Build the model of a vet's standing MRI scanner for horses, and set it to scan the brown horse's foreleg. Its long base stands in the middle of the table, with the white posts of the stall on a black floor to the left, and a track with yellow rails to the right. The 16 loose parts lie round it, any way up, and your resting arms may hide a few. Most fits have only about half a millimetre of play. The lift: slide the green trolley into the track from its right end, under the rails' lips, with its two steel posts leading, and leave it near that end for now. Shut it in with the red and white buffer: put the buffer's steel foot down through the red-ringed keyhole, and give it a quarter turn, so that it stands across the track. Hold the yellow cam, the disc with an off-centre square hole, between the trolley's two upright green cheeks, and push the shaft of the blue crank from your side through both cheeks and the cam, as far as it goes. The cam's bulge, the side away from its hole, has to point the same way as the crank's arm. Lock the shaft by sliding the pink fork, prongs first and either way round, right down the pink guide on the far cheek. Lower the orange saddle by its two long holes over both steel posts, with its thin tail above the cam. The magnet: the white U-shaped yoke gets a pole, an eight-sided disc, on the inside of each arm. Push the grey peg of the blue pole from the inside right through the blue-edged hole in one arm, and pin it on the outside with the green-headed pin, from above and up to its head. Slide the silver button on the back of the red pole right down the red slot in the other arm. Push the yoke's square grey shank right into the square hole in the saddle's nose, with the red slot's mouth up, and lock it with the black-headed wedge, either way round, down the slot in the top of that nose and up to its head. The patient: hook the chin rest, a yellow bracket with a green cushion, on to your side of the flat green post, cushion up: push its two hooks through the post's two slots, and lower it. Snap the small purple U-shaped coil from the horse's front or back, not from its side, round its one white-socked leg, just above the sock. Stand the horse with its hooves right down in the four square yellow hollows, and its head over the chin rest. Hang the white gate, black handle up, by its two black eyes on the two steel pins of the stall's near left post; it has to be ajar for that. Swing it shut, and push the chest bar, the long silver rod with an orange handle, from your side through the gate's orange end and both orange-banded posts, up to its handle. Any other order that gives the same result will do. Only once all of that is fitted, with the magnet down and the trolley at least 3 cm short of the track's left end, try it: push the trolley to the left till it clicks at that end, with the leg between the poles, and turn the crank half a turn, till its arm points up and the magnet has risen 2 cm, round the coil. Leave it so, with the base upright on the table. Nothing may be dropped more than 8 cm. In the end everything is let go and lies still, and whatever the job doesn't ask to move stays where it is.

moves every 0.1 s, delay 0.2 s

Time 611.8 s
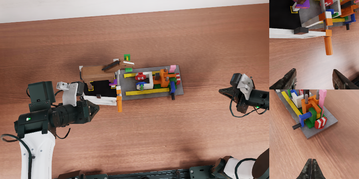C571 R579689318430561538544494590000 L469682298551576539585448490040

R480520525499487492500 L477484496523510504500
R478521525500487492500 L475491495522510504500
R476523523500488492500 L478494493522510505500
R475523522500488492500 L481494493522509505500
